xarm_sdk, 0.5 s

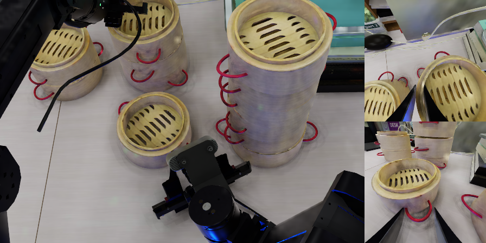R 336 70 23, 86 43 -29, 45 -89 1, 45. L 569 198 148, 60 -11 -79, -19 -98 0, 14. Camera 1 0 725, 50 10 -86, 3 -100 -9
right.set_servo_cartesian([336.4, 70.5, 23.4, 177.7, -73.2, 29.0])
right.set_gripper_position(439)
left.set_servo_cartesian([568.9, 197.5, 148.2, -179.9, -37.8, -10.9])
left.set_gripper_position(136)

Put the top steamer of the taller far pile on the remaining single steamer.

right.set_servo_cartesian([336.3, 70.5, 23.5, 177.7, -73.2, 29.0])
right.set_gripper_position(300)
left.set_servo_cartesian([506.4, 204.0, 173.4, -180.7, -38.9, -19.2])
left.set_gripper_position(0)
